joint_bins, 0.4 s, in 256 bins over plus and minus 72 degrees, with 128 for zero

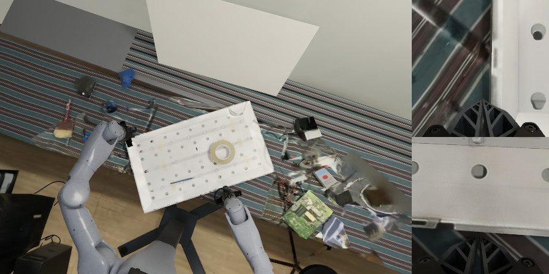R joints 14 -27 -41 -108 91 39 -4, 419 -206 22, 29 24 -93, 64 -77 0, 0. L joints -8 -45 44 -52 -61 27 -52, 529 372 26, 16 -15 -98, -76 -65 -2, 0. Camera 481 -78 1415, 13 5 -99, 34 -94 0

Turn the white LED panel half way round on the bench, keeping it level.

127 125 128 135 126 127 133 0 121 138 130 110 131 132 133 0
